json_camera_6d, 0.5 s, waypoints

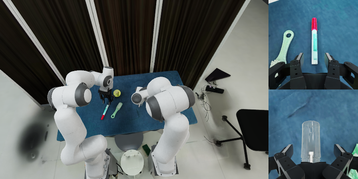R 61 78 1316, 14 6 99, 97 19 -14, 85. L -242 115 1315, -13 87 47, -96 -23 17, 44. Camera 1235, -2 -54 -84
{"right": {"position": [0.061, 0.078, 1.316], "rotation": [0.197, -0.980, 0.032, 0.971, 0.190, -0.144], "gripper": 0.085}, "left": {"position": [-0.242, 0.115, 1.315], "rotation": [-0.255, 0.431, -0.866, -0.958, -0.232, 0.167], "gripper": 0.044}}

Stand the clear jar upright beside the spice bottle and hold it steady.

{"right": {"position": [0.058, 0.087, 1.363], "rotation": [0.201, -0.979, 0.035, 0.970, 0.194, -0.145], "gripper": 0.085}, "left": {"position": [-0.245, 0.137, 1.342], "rotation": [-0.255, 0.429, -0.867, -0.958, -0.235, 0.165], "gripper": 0.044}}
